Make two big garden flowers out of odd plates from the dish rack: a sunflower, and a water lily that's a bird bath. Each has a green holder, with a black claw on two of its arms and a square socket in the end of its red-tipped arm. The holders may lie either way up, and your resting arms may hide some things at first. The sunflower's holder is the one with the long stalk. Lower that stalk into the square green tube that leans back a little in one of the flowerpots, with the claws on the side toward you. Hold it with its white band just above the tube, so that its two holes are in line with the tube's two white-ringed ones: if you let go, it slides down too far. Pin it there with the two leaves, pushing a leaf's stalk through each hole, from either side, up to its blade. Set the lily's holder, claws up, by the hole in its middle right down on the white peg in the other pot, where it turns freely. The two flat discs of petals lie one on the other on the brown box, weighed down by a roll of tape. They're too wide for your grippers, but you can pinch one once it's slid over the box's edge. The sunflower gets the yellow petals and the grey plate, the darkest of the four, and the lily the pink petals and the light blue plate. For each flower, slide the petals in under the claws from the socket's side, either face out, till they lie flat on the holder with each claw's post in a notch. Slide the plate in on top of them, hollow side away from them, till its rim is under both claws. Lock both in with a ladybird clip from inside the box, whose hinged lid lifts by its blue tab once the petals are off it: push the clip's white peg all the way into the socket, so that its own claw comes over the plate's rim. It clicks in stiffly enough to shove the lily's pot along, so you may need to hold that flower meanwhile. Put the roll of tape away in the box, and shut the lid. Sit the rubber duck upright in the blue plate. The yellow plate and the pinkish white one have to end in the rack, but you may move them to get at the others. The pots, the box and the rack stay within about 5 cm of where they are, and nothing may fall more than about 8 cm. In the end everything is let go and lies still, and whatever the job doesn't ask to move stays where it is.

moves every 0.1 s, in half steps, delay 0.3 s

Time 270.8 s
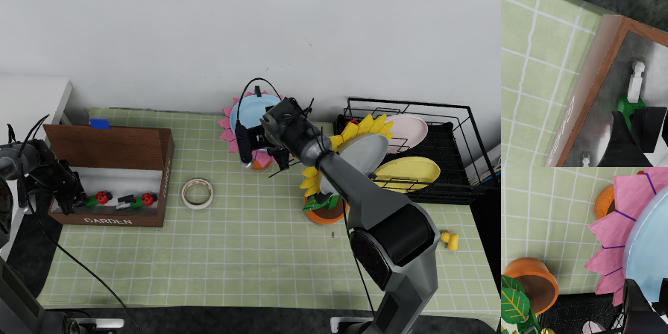C561 R527667356509593535476467592018 L404707333509600503466500594032

L500500500500500500489
L500500500500500500489
L500500500500500500489
hold
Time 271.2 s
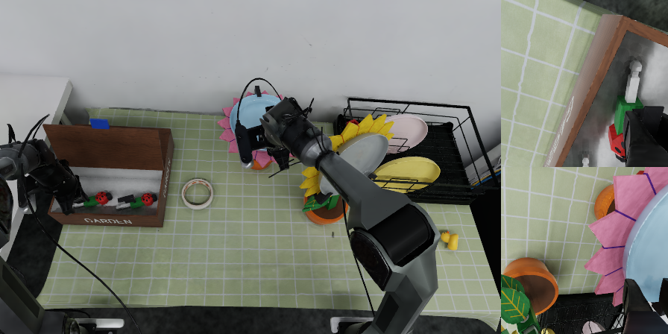C561 R527667356509593535476467592018 L404707333509600503466500594012

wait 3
R492464521511500507500 L501450498
R484428543521502514500 L501402498
R480406551526502517500 L517370498502510501490
R485404548526502517500 L531360500504518499490
R493430533519502513500 L563382496505536497490
R498456522512502508500 L589404493507552498490
R501478513507502504500 L612422485509568496490
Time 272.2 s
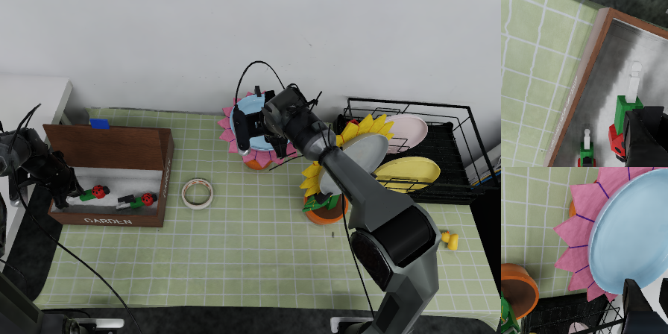C561 R523654363502588547480455587018 L406691334510599504469499595012

R502490509 L624430479512574495490
R503496505 L628450470510580494490
R503496505 L630468463507584496490
R503498505 L622496461504584499490
